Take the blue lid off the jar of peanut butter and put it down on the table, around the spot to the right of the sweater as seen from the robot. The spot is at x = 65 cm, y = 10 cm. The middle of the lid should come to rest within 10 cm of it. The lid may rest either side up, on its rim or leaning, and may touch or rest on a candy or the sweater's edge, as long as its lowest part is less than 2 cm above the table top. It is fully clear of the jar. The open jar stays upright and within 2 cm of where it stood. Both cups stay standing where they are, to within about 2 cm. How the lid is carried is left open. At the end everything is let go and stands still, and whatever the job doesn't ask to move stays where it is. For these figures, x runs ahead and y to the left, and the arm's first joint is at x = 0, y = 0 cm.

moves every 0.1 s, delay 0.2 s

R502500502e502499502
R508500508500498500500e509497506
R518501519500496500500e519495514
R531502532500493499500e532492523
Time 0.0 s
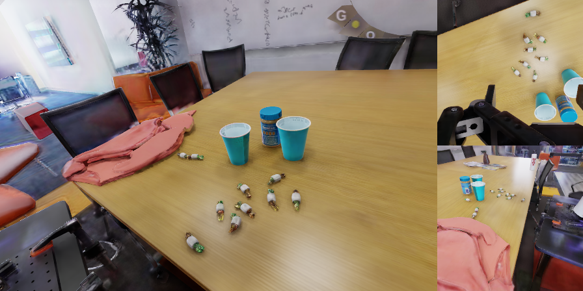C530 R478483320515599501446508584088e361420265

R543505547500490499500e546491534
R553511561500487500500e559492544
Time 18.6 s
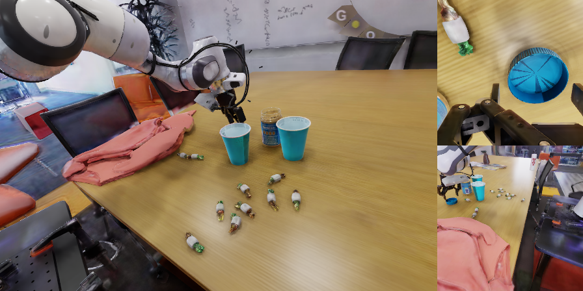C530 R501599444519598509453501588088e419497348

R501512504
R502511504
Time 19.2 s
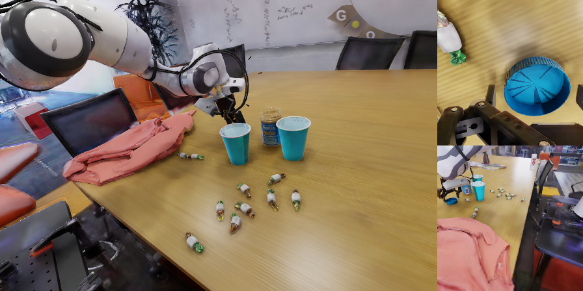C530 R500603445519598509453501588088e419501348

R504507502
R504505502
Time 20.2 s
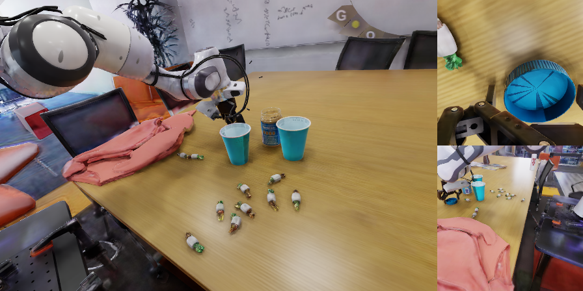C530 R501606445520598510454500589088e420504347

hold
hold
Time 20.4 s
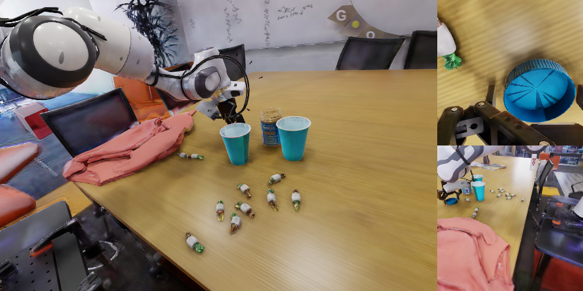C530 R501605445520597510454500589088e420504347

hold
hold
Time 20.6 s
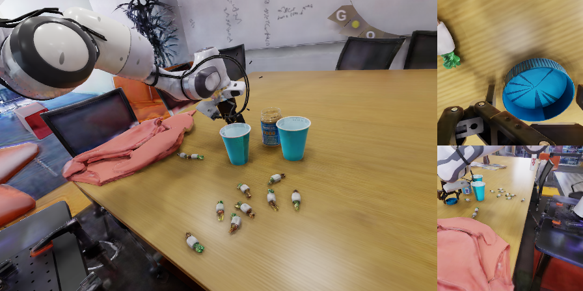C530 R501605445520597511454500589088e420505347

R500500499500500500460
R500500499500500500460
R500500499500500500460
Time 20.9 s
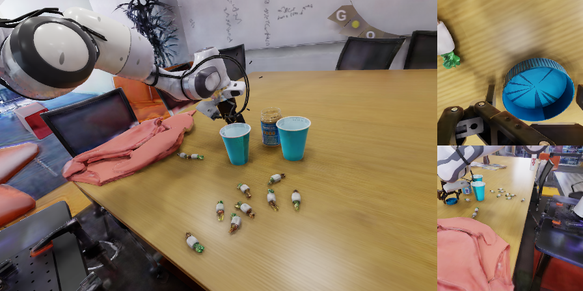C530 R501605445520597511454500589085e420505347

R499500499499500500460
R499500499499500500460
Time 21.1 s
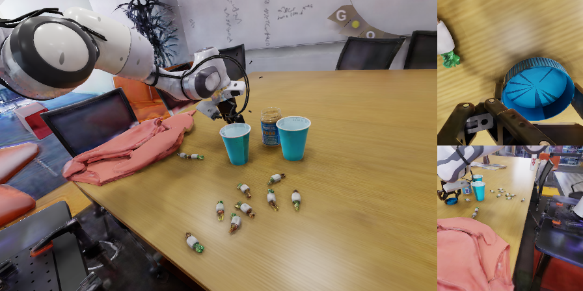C530 R501605445520597511454500589071e420505347

R499500499499500500460
R499496499499500500460
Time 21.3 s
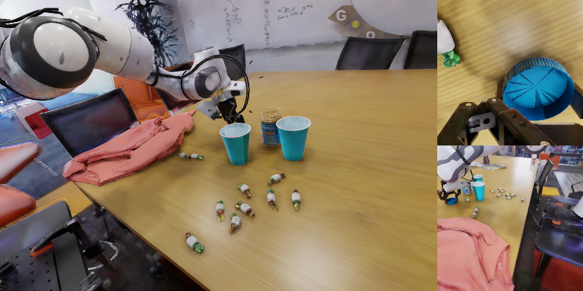C530 R501605445520597511454500589071e420505347

R499493499
R496484497
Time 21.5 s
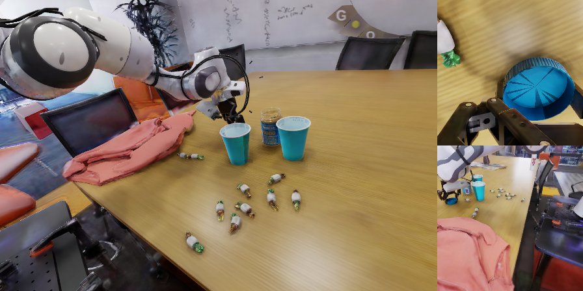C530 R501605445520597511454500589071e420504347

R493475495
R484470488
R475468480
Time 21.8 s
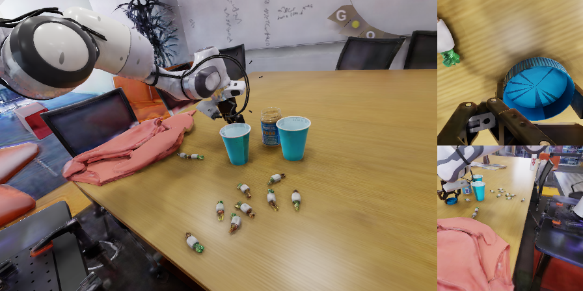C530 R502604446521597512454499589071e420503348

R476475479
R479482479497500502490
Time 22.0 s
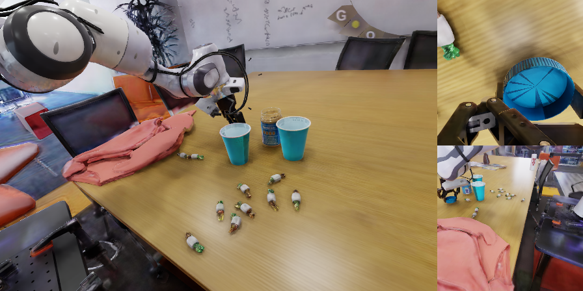C530 R501600446521597513454499589071e419497348

R486488481497500502490
R491492484
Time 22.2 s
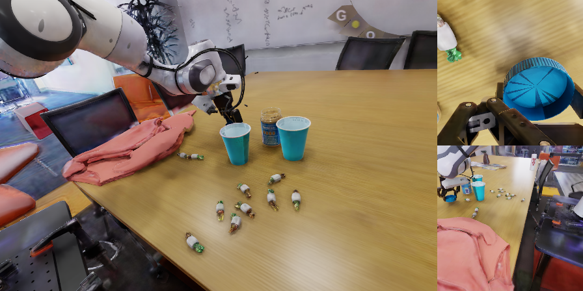C530 R497598445520597512454499589071e417491349

R494494487
R494494490
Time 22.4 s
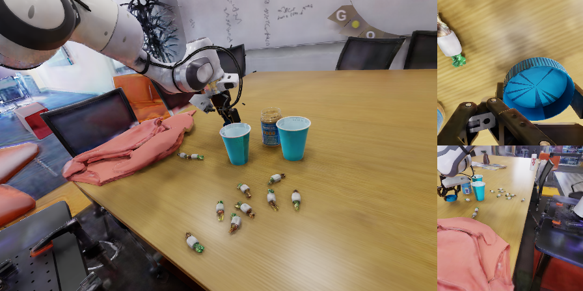C530 R497597443520597511454499589071e417489349

R494496491
R494500491
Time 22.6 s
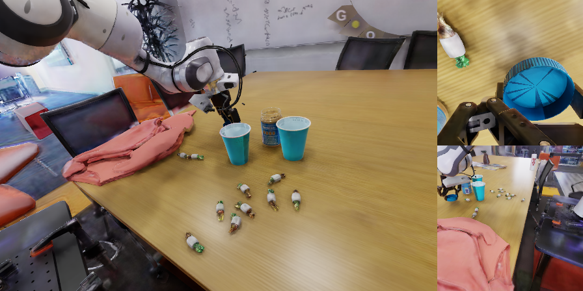C530 R497596443520597512454499589071e416486349

R496504491
R499505493
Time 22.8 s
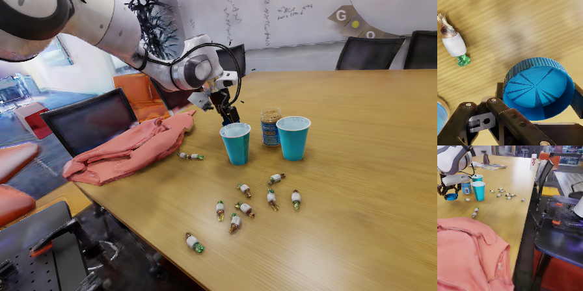C530 R496595443520597511454499589071e416485349

R501505496
R502503500
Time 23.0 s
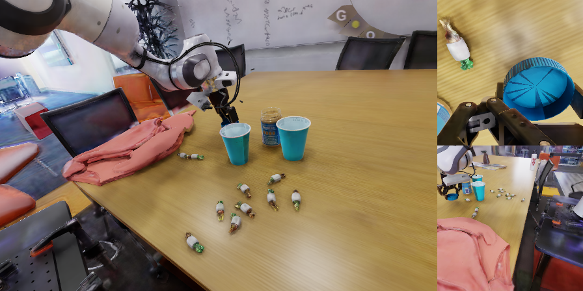C530 R495595441519598510454500589071e416484348

R502501502
R501500503
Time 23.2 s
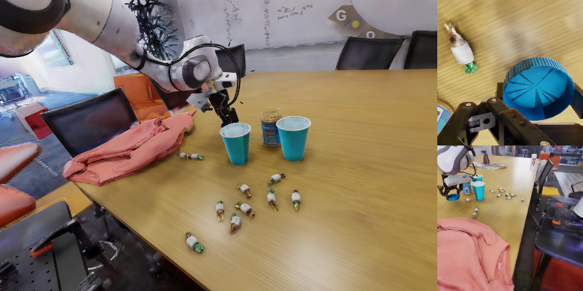C530 R495596440519598510454500589071e416484348

R501500503
R501500503
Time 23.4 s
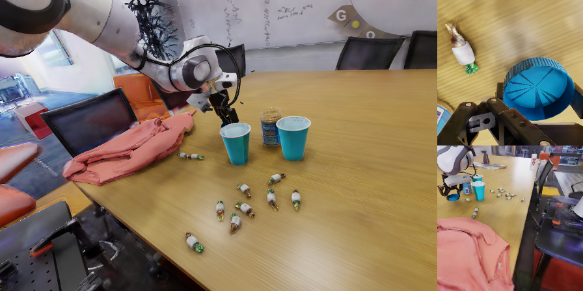C530 R495596440519598510454500589071e416484348

R501500503
R501500503
R502500503
R502500502
R501501502
R501502501
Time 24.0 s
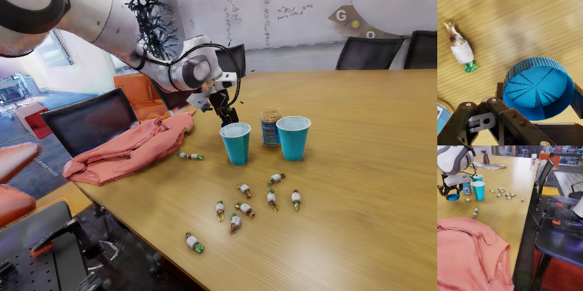C530 R495595441520598510453500589071e416484348

R501503500
R501503500
